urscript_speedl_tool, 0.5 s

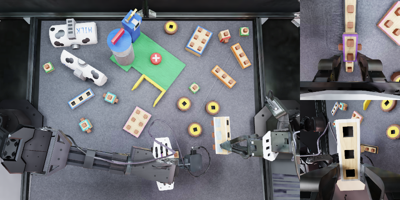R 199 603 -44, -78 63 1, 63 78 1, 31. L 30 798 -100, -5 100 2, -9 -2 100, 31. Camera 844, 0 99 12, 100 0 0

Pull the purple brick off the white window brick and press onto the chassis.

speedl(in_tool([0.000, 0.000, 0.000, 0.00, 0.00, 0.00]), a=5) # right
rq_move(255) # right
speedl(in_tool([0.011, 0.005, 0.048, -0.03, 0.11, 0.02]), a=5) # left
rq_move(255) # left
